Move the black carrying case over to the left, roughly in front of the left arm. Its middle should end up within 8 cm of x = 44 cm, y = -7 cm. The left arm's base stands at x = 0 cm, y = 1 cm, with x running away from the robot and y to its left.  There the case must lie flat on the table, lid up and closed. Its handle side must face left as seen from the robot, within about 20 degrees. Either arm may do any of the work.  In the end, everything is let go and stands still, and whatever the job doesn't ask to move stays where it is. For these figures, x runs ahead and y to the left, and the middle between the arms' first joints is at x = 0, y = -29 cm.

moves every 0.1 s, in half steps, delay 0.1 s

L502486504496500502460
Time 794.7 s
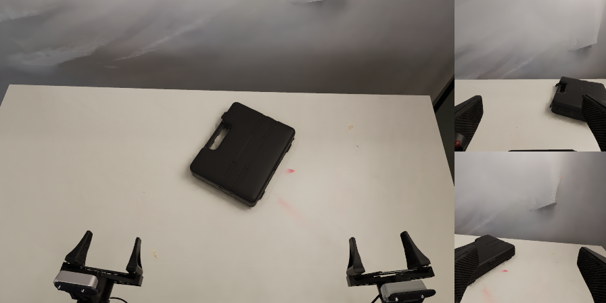C563 R576683298490497599599498510100 L438691300513504599599495487100

L505470507492502504460
L512438523483504504460
L519412537478506505462
L532396565471510510474
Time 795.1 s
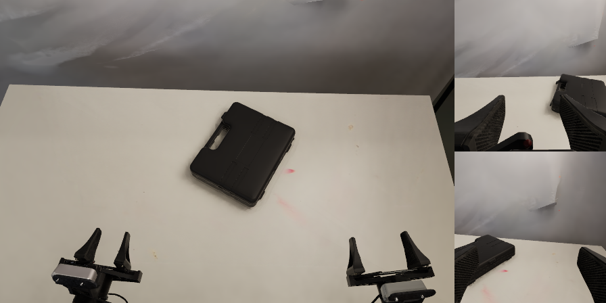C563 R576683298490497599599498510100 L438686302513511599599496487046

L541392586467512512490
L549406610464512512500
L554422623464512512500
L560448635464514512500
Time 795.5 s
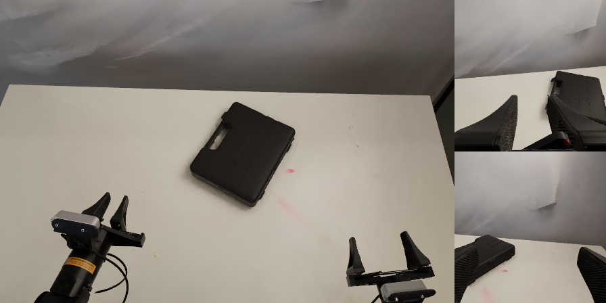C563 R576683298490497599599498510100 L444669316517529594598500482029

L564466639464514512500
L569492643465514510500
L572508642467514509500
L573530638468514510500
